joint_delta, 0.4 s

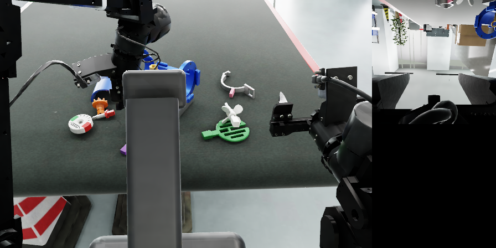R joints 1 0 1 0 -1 -2, 245 -244 207, 100 3 -3, -3 100 -4, 85. L joints -29 114 93 -71 -23 -138, 357 123 134, 17 34 -92, -93 -26 -27, 46. Camera -163 -18 507, 75 -2 -66, -3 -100 -1

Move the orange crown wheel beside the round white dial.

L512584598452597419499
